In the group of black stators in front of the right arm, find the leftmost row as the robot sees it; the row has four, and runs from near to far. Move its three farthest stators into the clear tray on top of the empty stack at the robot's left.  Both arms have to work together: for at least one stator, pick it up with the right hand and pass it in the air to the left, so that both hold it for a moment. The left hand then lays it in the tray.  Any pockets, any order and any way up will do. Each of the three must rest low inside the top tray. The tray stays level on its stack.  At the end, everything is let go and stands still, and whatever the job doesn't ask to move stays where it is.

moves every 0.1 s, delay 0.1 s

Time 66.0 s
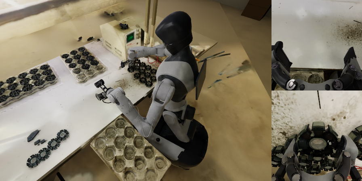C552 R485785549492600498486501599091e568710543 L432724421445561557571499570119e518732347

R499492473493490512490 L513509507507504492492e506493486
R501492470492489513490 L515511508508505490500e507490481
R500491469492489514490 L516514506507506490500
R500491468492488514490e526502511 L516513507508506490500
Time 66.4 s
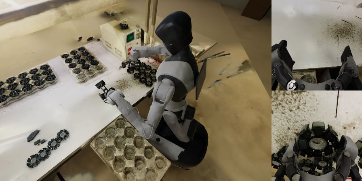C552 R483780536474595485469506595091e578712548 L438728425458560568575481563109e520730343

R501491467492488514490e524502509 L516512508509505490500e507496491
R502492468493489514490 L516512508508505490500e507493488
R501492468492489514490 L516514507507505490500
R501491467492488514490 L516513508508506490500
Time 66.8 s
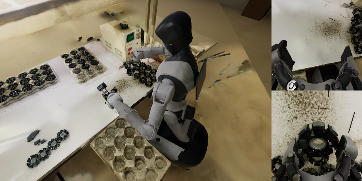C552 R482776524460587471454508589091e586713551 L444731428470556577576466555109e522730341

R500491468492488514490 L517513509508506489500e505499496
R500491467492489514490 L517513509508506489500e505497494
R500491467492489514490 L517513508508506490500
R501491466492488514490 L517513508508505490500
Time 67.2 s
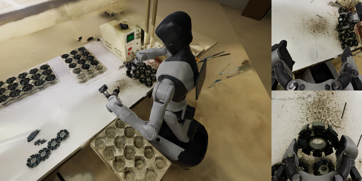C552 R481771509448571452437505577091e591716551 L452736433486548587574447541109e525730341

R500491467492489513490 L517513509508505490500
R500490466492489513490e504515491 L517513510508506489500e502499498
R499489465491488514490e501517490 L517513510508506489500e501497496
R499489463490488514490 L517514508508506490500
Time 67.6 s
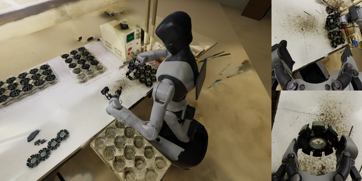C552 R481767498445556439425499567091e593719549 L458739436498539592569434529109e526732342

R499491464491489514490 L518513508508506490500
R499490464491489514490 L517512509508506489500
R500489464491488513490 L517511510509506490500e498500501
R499489464491488513490 L516511510509506490500e497499500
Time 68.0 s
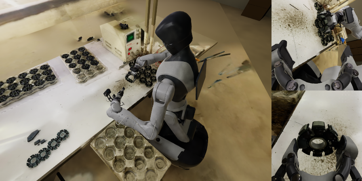C552 R481761483447535422415488552091e590725544 L465744440513525596560421512109e527733343

R498488464491488514490 L517513509507506489500
R499489464491488514490e479503490 L517512509508506490500
R499489463491488513490e475500490 L517510511509506490500
R499490464492488514490 L516510512508505490500e494501505
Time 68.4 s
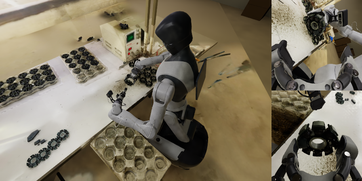C552 R480757470456515411411476540091e583728539 L473749444524511597548412498109e526734345

R498488464491488514490 L515508517507504492500e492500503
R499489463491488513490 L515509519505504494500
R496490462493490511490 L513504522503503496500
R495492461495492509490e471498479 L510501524501502498500
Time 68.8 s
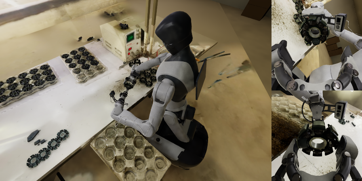C552 R479753456469497405412462529091e573728533 L478752451529501596540409489109e524736348

R497495475497496505490e482497488 L505499515501501499460
R500498490 L503499506501500500460e497498499
L500500501500500500460e497497496
L501500500500500500460
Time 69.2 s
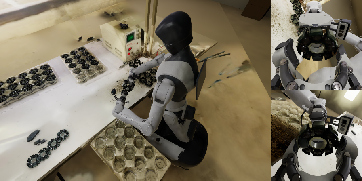C552 R478751451472494404413459527091e568728529 L479751455529500596539409488088e524737350

R501499498 L501500500500500500460
R501499498 L501500500500500500460
hold
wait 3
R500499499499499500514
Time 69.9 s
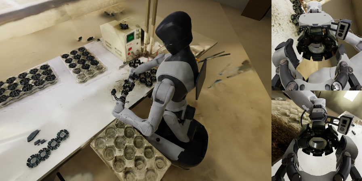C552 R478751450473494404413459527091e568728529 L479751455529500596539409488088e524736350

R500499499499499500513
R500500499500500500511
R500504501
R500504502
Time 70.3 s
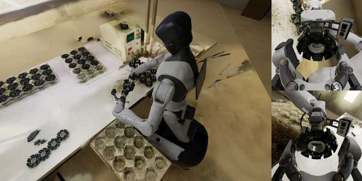C552 R478750449474492404413459527102e567728529 L480752455529501596539409489088e524736350

R500505503
R500505503
R504505513503500499500 L497501488498500501490
R507505523504500498500 L495502475496500501490
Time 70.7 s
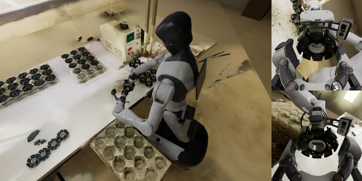C552 R479751451473494404413459527102e569727531 L480752454530501595539409489088e524735348

R508507531510501496500 L495506467490500503490
R509509532515502494500 L499509465486500505490
R508508534516502494500 L501511464484500506490e500470465
R509508534516502494500 L501511464483500505490e500467466
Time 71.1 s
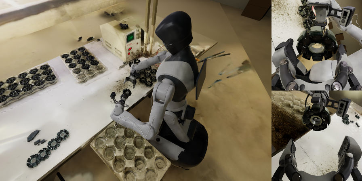C552 R482755461472510405410462522102e573724538 L479754442530516594543410502088e524729340

R509508534517502494500 L502512464482500505490
R509508533517502494500e510472524 L501511464483500506490
R508508533517502494500e507469523 L501511464483500506490
R510510534518502494500 L501510464483500506490
